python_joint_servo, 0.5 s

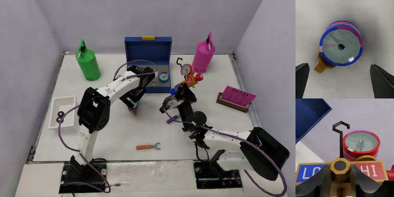R joints 44 72 18 70 30 -61, 314 -148 241, 94 24 23, -3 -63 77, 22. L joints -40 123 106 -76 -24 -95, 341 81 76, 22 35 -91, 83 -56 -1, 71. Camera -173 20 939, 52 -1 -85, -2 -100 0
right.servo_j([0.775, 1.254, 0.315, 1.223, 0.515, -1.065])
right.gripper.move(0.022)
left.servo_j([-0.701, 2.147, 1.842, -1.328, -0.417, -1.661])
left.gripper.move(0.071)

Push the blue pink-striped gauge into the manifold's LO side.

right.gripper.move(0.000)
left.servo_j([-0.700, 2.137, 1.830, -1.310, -0.417, -1.651])
